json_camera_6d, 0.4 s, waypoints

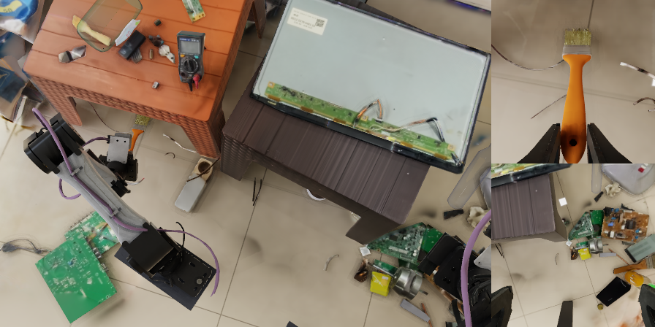R 348 160 728, 25 -14 96, 82 55 -13, 90. L -340 -26 1309, 6 -47 88, 99 13 0, 18. Camera 1021, 0 -25 -97
{"right": {"position": [0.348, 0.160, 0.728], "rotation": [0.510, -0.823, -0.248, 0.823, 0.551, -0.135], "gripper": 0.090}, "left": {"position": [-0.340, -0.026, 1.309], "rotation": [0.113, -0.872, -0.476, 0.992, 0.126, 0.005], "gripper": 0.018}}

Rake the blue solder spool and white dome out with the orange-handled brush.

{"right": {"position": [0.348, 0.160, 0.728], "rotation": [0.510, -0.823, -0.248, 0.824, 0.551, -0.135], "gripper": 0.090}, "left": {"position": [-0.341, 0.021, 1.290], "rotation": [0.103, -0.912, -0.397, 0.991, 0.126, -0.033], "gripper": 0.004}}
